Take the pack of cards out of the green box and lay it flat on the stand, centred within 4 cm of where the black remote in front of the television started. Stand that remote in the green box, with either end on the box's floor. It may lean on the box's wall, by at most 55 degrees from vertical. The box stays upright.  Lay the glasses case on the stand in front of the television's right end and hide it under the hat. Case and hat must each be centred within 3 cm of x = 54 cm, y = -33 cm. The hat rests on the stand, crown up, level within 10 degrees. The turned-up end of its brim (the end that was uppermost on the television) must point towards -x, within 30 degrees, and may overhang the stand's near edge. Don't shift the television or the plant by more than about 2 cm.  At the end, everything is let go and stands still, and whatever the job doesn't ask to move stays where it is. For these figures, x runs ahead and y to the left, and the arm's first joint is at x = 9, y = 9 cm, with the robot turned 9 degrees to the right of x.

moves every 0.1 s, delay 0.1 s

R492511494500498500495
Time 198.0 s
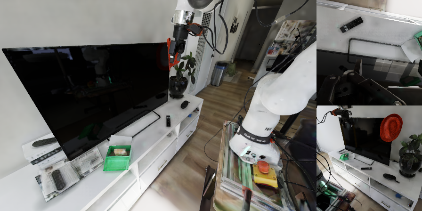C532 R525539417490599502449497414087e632467348

R484522488501497500495
R476532483502495500500
R478528485501496500500
R477530484501496499495
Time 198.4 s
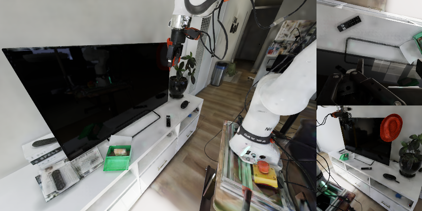C532 R522545414491600502452497412082e630467349

R476530485502497500495
R473533483502496500500
R478527486502497500500
R478528485502497500495
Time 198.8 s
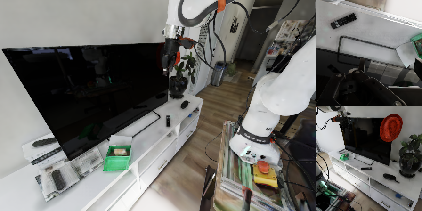C532 R515554409491600503457499410077e625467351

R477529485502497500495
R474532483502497500500
R479526487502498500500
R478528487502497500494
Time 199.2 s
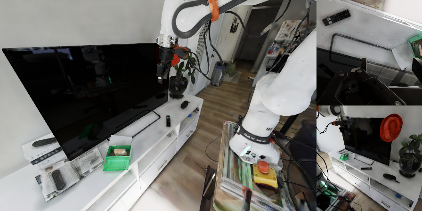C532 R508562404491600503461499408072e620466353

R477529487503496500494
R474533485503496499500
R479527487503497499500
R478528487503497499495
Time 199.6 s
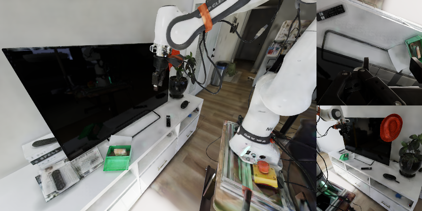C532 R501573399492600504466501406066e612467356

R476529487503497500495
R472531485503496500500
R476525488502497500500
R475526487502497500495
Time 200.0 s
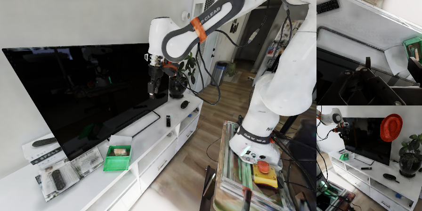C532 R496582394492600505470503405061e605468358

R472527487502497500495
R468531485502496500500
R473525488502497500500
R471527488502497500495
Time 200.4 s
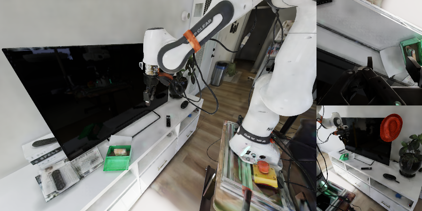C532 R490589391492600506474504404056e598470360

R470528487502497500495
R467531485502496500500
R472525487502497500500
R471527487502497500495
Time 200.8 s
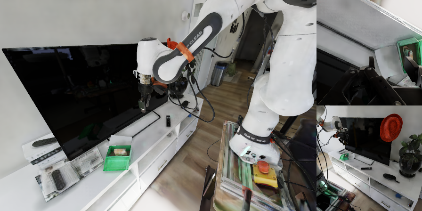C532 R484598386493599507478505403051e590473362

R469529487502496500495
R466532485502496500500
R471526487501497500500
R470528486501497500494
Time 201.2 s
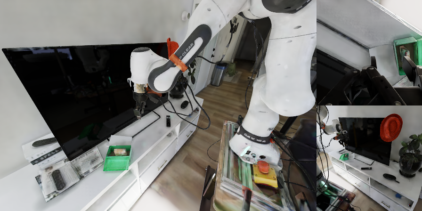C532 R478606382493599508483507402046e581477364

R469530486502497500494
R466533484502496500500
R471527487502497500500
R470529488502497500495
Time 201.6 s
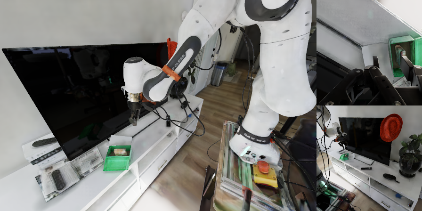C532 R471615377494599509487508401040e572483365

R469530488502497500495
R466533487503496500500
R471527490503497501500
R470530490503497501495
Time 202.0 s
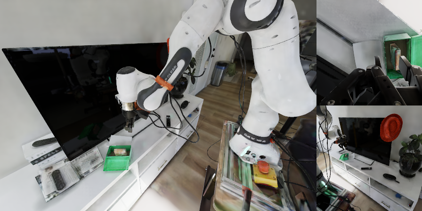C532 R465623372494599509492509401035e564489365

R470533490503497501495
R468536489503497501500
R468541489503497501500
R469542490502497501500
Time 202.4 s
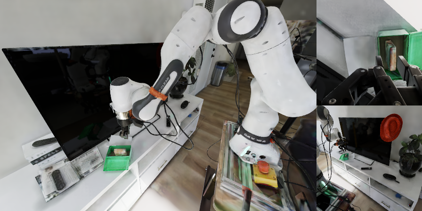C532 R458634367494599510497510401030e556498364

R472539492502498501500
R477529496
R480523499
R482519500503500501500
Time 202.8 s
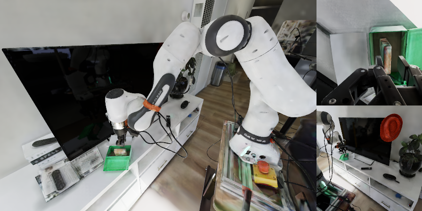C532 R454643364495599510499510400030e550506363

R484517500503500501500
R486516499503500501500
R487514500
R488512500
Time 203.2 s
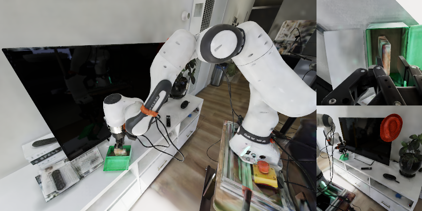C532 R451648363494599510500510401030e547511362

R489511501
R490510502
R490510502
R491508502
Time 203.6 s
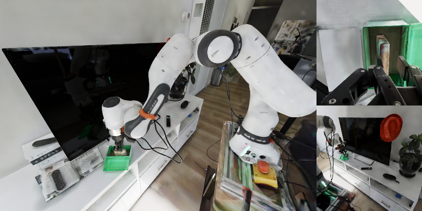C532 R450651362495599510500510401030e546514362

R492505502
R493503502
R494501503
R494501503
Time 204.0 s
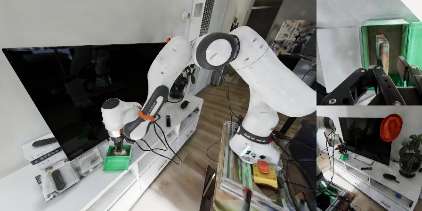C532 R449653362494599510500510401030e545516361

R495501503
R496501502
R497501501
hold
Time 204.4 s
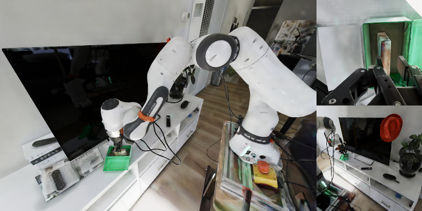C532 R448653362494599512499512401030e545516361

hold
hold
hold
hold
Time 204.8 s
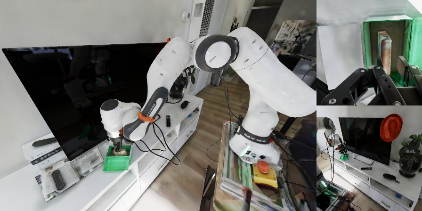C532 R447653363493599513499513401030e544517360

hold
R499502501500498500500
R497505502
R497509503
R497513503
R497514503
R497514502
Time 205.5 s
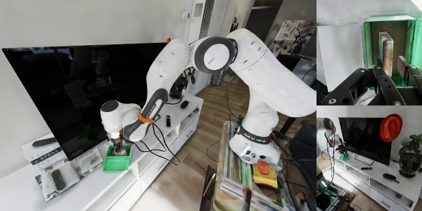C532 R447655363494599513499513401030e544518361

R496512502
R496510501
R496510501
R496509501
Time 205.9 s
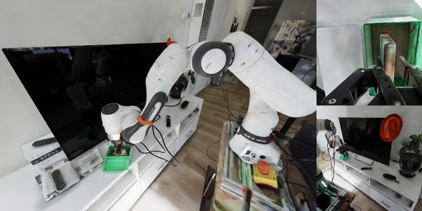C532 R447659364494599513499513401030e543521361

R496507501
R497504501
R497502501
R497501500
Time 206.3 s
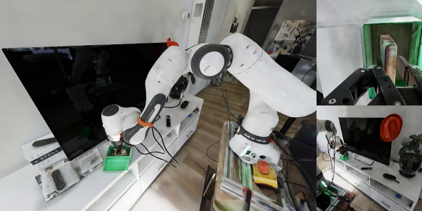C532 R447661364494599513499513401030e542523361

R497501500
R498501500
hold
hold
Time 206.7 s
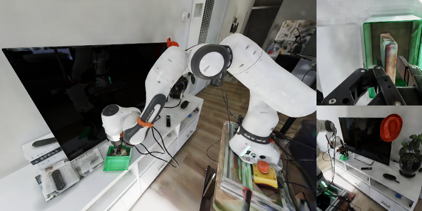C532 R446661364493599513500513401030e542523361

hold
hold
hold
hold
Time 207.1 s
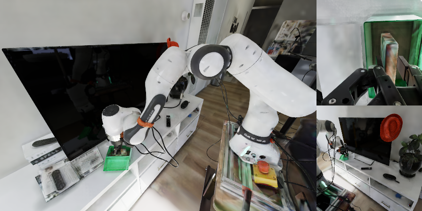C532 R446661364493599513501513401030e542523361

R500499500500500499470
R500499500500500499470
R501499500500500499475
R501499500500500499484
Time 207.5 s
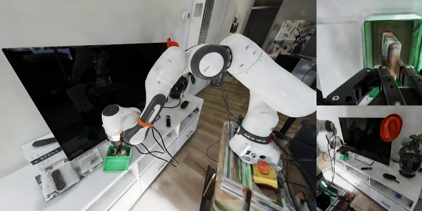C532 R446661364493599513501513401017e542523361

R501499500500500499484
R501499500500500499484
R502487498
R502475497
R504465495
R506456494
R513452496
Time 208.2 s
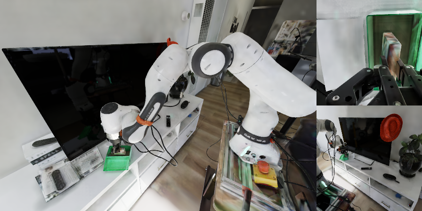C532 R444656364492599514501514401017e543521361

R520450499500501498490
R533451510502503497490
R543452519504504496490
R550465528508507495490
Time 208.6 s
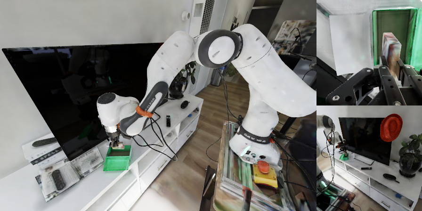C532 R445644366492599515501515401017e546512360

R553476534512509495490
R547486528512508495490
R545495526514509495490
R544500526516510496490
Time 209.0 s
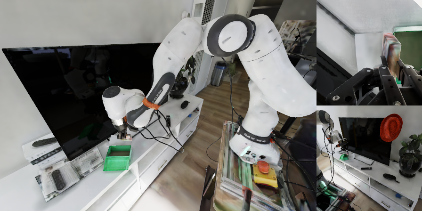C532 R455638375498597524496524403017e551504360

R541501526517510496490
R542502528517511496490
R541501530518511496490
R537501529517511497490
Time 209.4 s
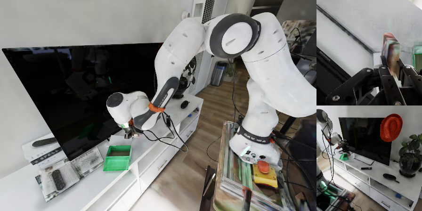C532 R467641385508591540488541409017e551504355

R537503530517511497490
R537506531518511497490
R535506529517510497490
R535507530518510497490
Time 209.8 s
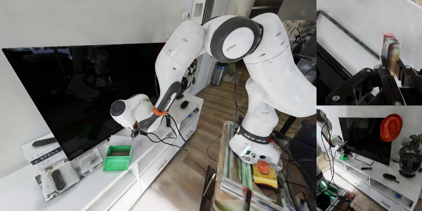C532 R476643393515585551482553417017e550505352

R536507531519510497490
R533506529518509497490
R533506530518509497490
R533506532519509497490
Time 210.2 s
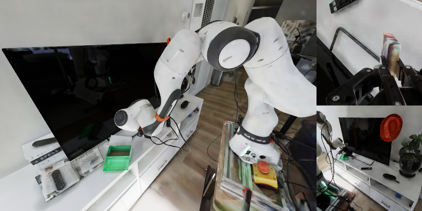C532 R487647403526573563477568430017e548510349

R529505530518509497490
R528507531518509498490
R527508532518508498490
R522507528516506498490
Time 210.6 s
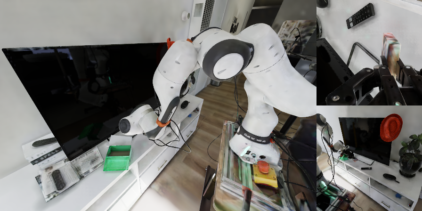C532 R497650412536562570474579444017e545515347

R520511526514505499490
R518514524513504499490
R512510518510503500490
R510513516508502500490
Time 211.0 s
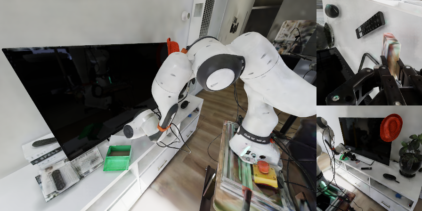C532 R504654419541555573474584452017e543521346

R507513513506501501490
R507513512505500501490
R504509509504500501490
R503509509503500502490
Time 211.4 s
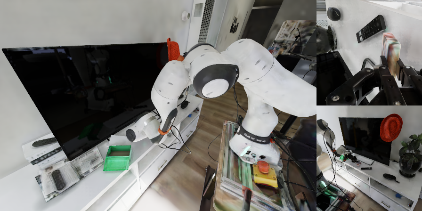C532 R507659422543551575475586456017e541527346

R501508508503500502490
R501508508502499503490
R502509508502499503490
R502509508501499503490
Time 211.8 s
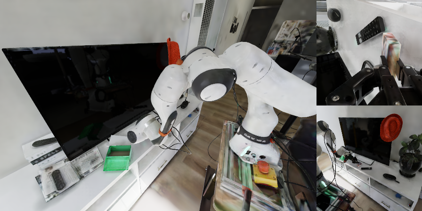C532 R508661423543550575475587457017e540529346

R501510508
R501510508
R500508507
R499505506501500503490
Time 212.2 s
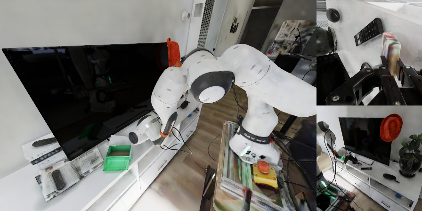C532 R510663424543549576475587457017e540531346

R498503505501500503490
R497502504501499503490
R498502504
R498501504
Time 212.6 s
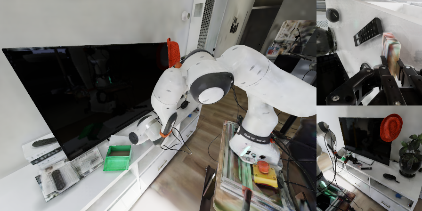C532 R509664425543549576475587458017e540532347

R499502503
R500501502
hold
hold
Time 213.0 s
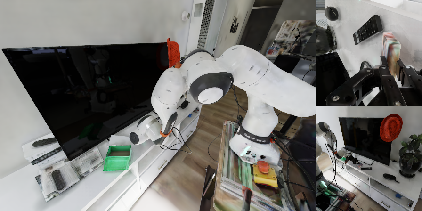C532 R509664426541549577473587458017e540532347

hold
R502500499
R502500499
R502499499
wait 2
